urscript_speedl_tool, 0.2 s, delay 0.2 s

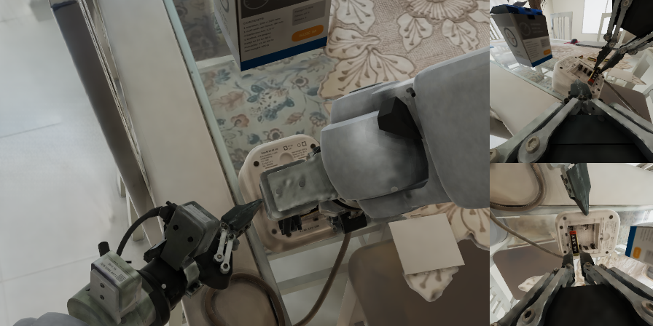R 90 757 439, -5 92 38, -33 -37 87, 14. L 16 759 437, 64 23 73, 75 1 -66, 0. Camera 815, 0 84 55, 100 0 0

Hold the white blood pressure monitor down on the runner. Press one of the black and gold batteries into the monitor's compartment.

speedl(in_tool([0.017, 0.002, 0.003, -0.03, 0.10, -0.01]), a=5) # right
rq_move(255) # right
speedl(in_tool([0.000, 0.000, 0.000, 0.00, 0.00, 0.00]), a=5) # left
rq_move(255) # left
